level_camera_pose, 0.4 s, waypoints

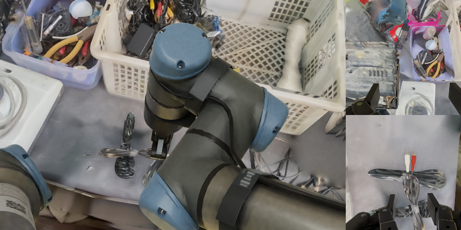R 55 694 278, 0 100 0, -14 0 -99, 44. L -307 362 450, 10 87 48, 98 -1 -19, 88. Camera 797, 10 90 43, 99 -12 0
R514674320500600500486500401044 L423591363510587548598499481088

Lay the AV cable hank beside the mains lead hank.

R504672318500600500501500400045
